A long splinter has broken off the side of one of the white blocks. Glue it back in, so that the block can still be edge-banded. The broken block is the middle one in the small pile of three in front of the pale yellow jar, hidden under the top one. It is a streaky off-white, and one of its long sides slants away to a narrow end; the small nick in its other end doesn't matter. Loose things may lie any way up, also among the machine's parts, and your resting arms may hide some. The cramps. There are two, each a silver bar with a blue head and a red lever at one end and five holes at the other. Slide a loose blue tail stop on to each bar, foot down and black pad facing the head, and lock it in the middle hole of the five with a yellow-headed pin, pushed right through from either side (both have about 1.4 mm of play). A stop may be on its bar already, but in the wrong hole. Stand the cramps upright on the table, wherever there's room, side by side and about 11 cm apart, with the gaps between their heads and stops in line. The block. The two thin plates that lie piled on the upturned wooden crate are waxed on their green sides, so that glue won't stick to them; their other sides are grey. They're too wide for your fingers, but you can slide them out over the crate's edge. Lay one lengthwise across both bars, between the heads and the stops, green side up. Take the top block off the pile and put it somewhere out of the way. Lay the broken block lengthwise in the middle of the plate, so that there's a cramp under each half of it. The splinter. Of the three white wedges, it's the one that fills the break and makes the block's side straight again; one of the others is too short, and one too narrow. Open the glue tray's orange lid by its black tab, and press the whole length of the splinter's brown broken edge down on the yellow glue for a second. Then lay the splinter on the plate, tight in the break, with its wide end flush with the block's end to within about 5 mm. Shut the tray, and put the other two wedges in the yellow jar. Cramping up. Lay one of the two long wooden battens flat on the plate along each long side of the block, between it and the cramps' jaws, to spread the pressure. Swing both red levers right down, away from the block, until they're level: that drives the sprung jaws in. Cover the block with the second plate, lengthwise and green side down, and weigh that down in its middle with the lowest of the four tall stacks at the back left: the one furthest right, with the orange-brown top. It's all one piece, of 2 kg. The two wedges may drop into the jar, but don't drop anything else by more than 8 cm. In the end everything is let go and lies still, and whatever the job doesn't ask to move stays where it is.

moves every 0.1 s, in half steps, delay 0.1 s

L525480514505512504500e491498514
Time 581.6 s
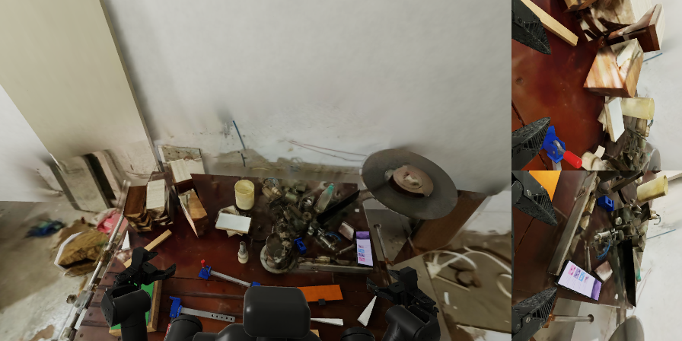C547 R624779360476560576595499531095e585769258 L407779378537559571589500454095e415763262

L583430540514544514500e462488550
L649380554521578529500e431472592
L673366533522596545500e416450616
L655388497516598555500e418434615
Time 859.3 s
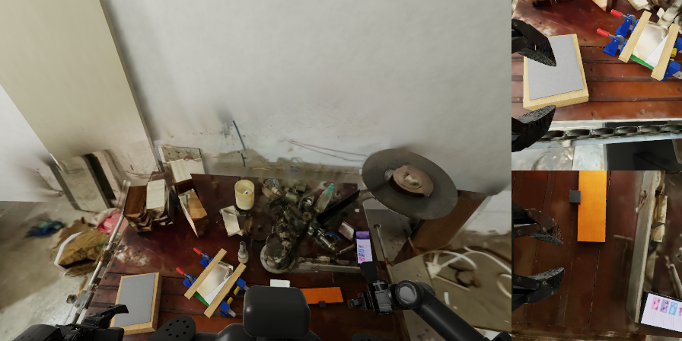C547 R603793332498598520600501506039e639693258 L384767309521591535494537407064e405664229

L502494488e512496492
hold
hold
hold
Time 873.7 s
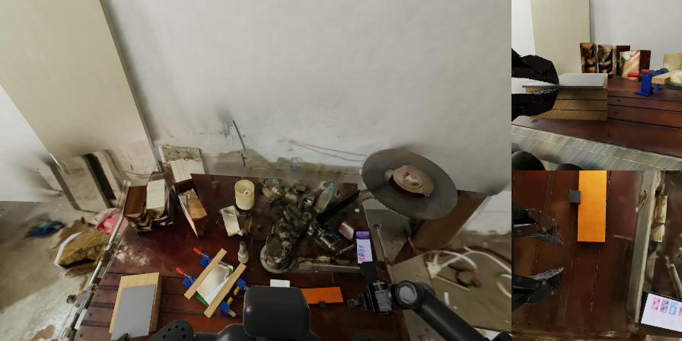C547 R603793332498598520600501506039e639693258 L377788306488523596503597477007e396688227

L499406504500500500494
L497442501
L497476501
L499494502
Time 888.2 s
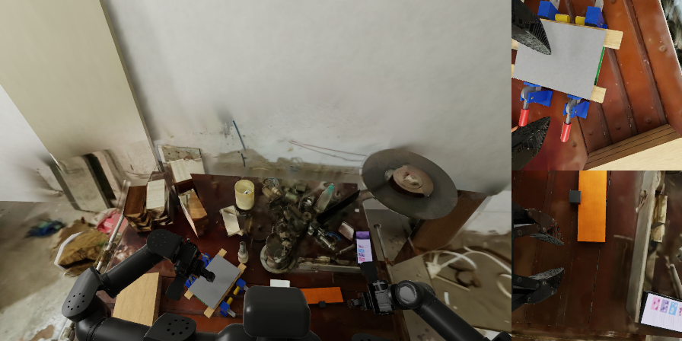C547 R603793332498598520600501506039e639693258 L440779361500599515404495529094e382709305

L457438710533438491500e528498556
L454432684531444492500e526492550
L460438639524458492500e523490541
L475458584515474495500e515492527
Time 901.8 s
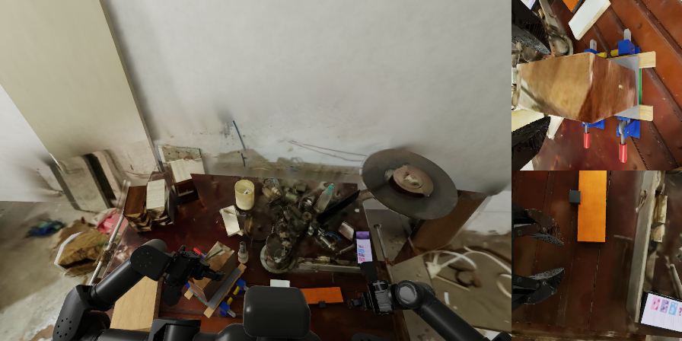C547 R603793332498598520600501506040e639693258 L459756359529587540418501557094e379712296

L492432499
L486420497
L483412494
L485442499e496438471
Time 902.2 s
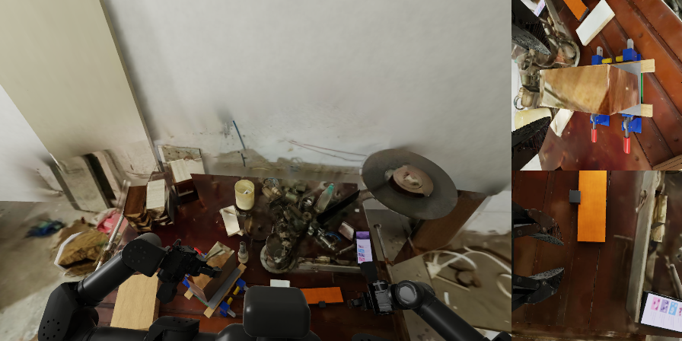C547 R603793332498598520600501506040e639693258 L458742356529587539418502557094e378700295

L495478507e495450473
L495492507e496458471
L495492507e495468473
L496492505e497474475
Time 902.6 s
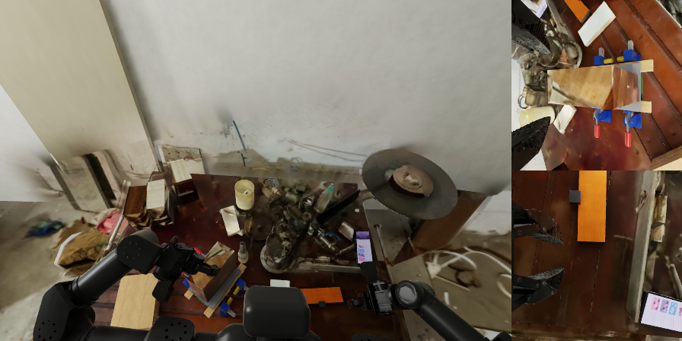C547 R603793332498598520600501506040e639693258 L457739356529587539418501558094e378696295

L498490506e496480477
L499492504e497482480
L500494504e497484480
L501496503e497486480
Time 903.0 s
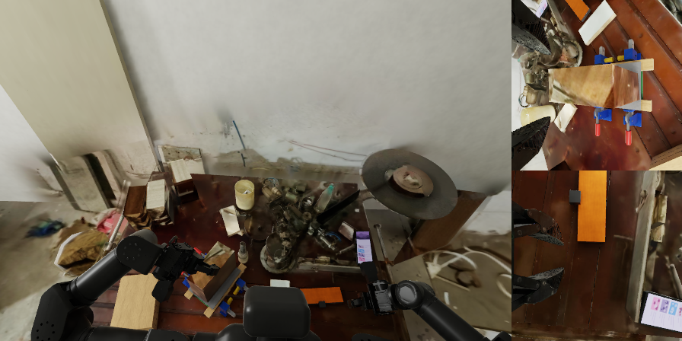C547 R603793332498598520600501506040e639693258 L457738356528587540418500557094e378694294

Le496486481
Le498488482
Le497488484
Le497488484
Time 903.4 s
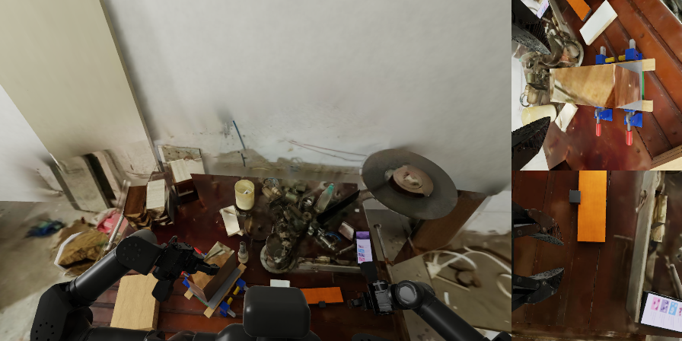C547 R603793332498598520600501506040e639693258 L457738356529587540418501557094e378694294

Le497490484
Le497490484
Le497490486
Le497492486
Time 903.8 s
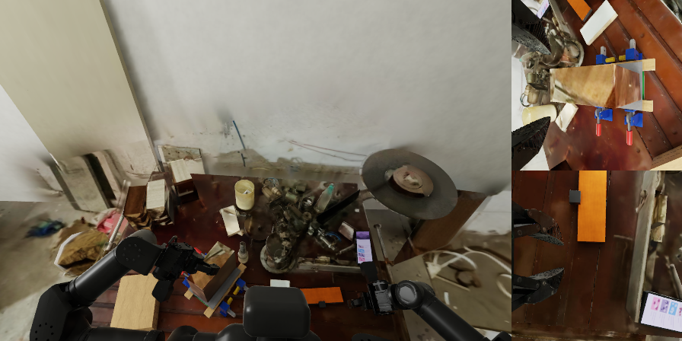C547 R603793332498598520600501506040e639693258 L457737357529587541418501557094e378694293

Le499492487
Le499492487
Le499492487
Le498494489
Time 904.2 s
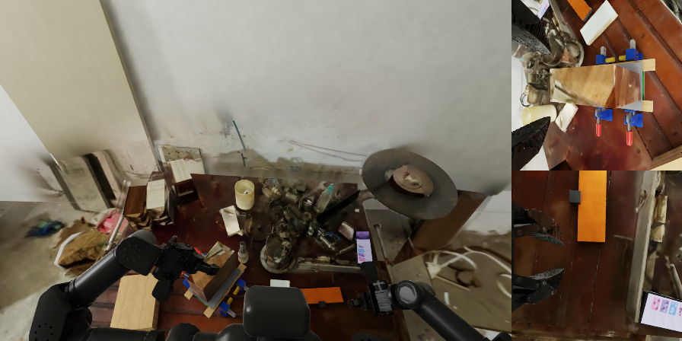C547 R603793332498598520600501506040e639693258 L457737356529587541418501557094e377694293

Le498494489
Le498496489
hold
hold
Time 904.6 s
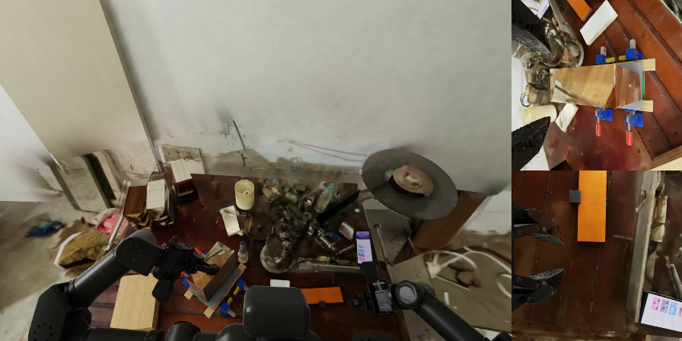C547 R603793332498598520600501506040e639693258 L457737357529587541418500557094e377693293

hold
hold
hold
hold
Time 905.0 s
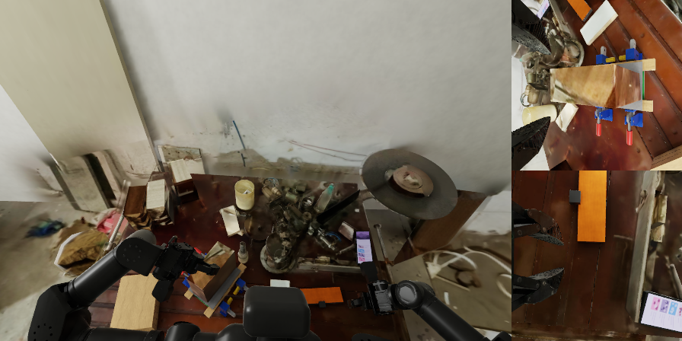C547 R603793332498598520600501506040e639693258 L457737357529587541418500557094e377693293

hold
hold
hold
hold
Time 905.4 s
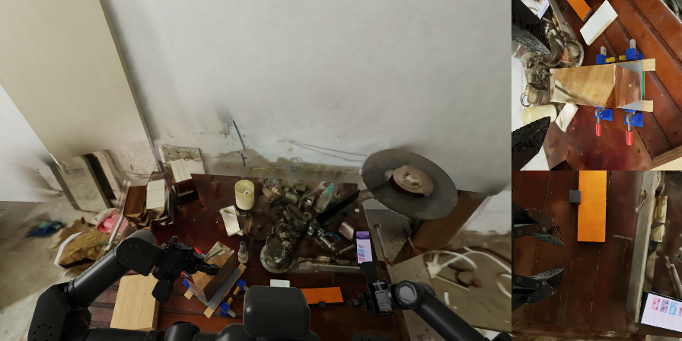C547 R603793332498598520600501506040e639693258 L457737357529587541418501557094e377693293

hold
hold
hold
hold
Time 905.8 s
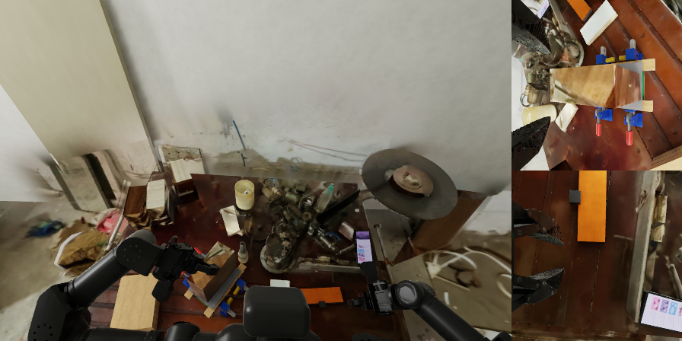C547 R603793332498598520600501506040e639693258 L457737356529587541418501557094e377693293

hold
hold
hold
hold
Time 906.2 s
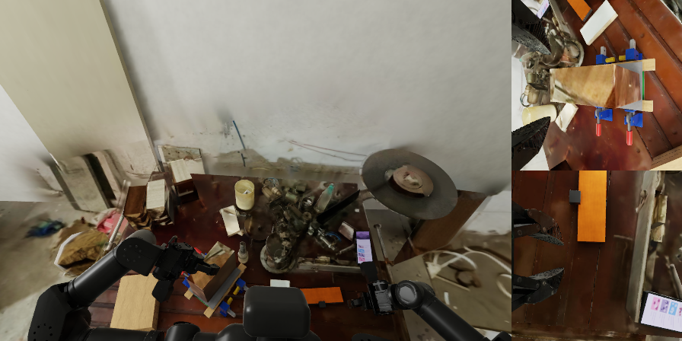C547 R603793332498598520600501506040e639693258 L457737356529587541418501557094e377693293

hold
hold
hold
hold
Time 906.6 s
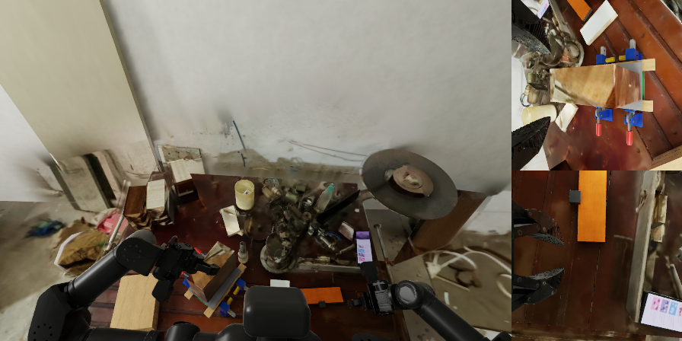C547 R603793332498598520600501506040e639693258 L457737356529587541418501557094e377693293

done
